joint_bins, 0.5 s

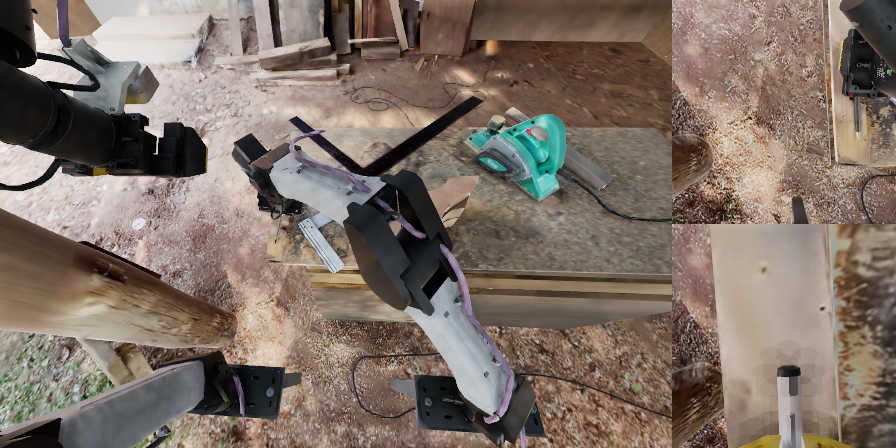R joints 48 141 122 -48 8 50, 398 178 37, 36 18 -91, -2 -98 -21, 6. L joints 13 76 98 -83 7 10, 274 270 309, 48 -1 -87, 1 -100 2, 94. Camera 40 9 545, 52 5 -85, 5 -100 -3

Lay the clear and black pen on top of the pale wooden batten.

128 130 122 135 127 129 0 128 128 128 128 128 128 255
